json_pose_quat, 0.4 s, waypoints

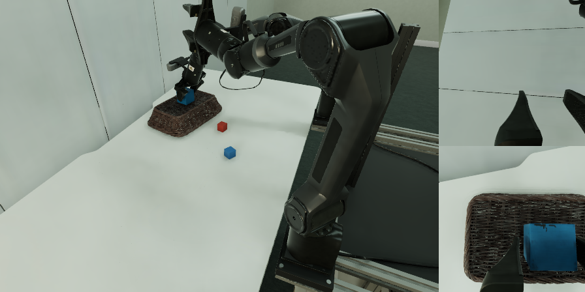R 534 -209 107, 40 -11 -91, -22 -98 2, 70. L 381 20 437, 82 -54 17, 14 -9 -99, 56. Camera 37 673 588, 30 -75 -59, -93 -37 0
{"right": {"position": [0.534, -0.209, 0.107], "rotation": [0.031, 0.972, -0.105, 0.210], "gripper": 0.070}, "left": {"position": [0.381, 0.020, 0.437], "rotation": [0.362, -0.306, 0.567, -0.673], "gripper": 0.056}}

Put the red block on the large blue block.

{"right": {"position": [0.534, -0.209, 0.105], "rotation": [0.033, 0.972, -0.107, 0.206], "gripper": 0.074}, "left": {"position": [0.381, 0.020, 0.436], "rotation": [0.363, -0.305, 0.568, -0.673]}}
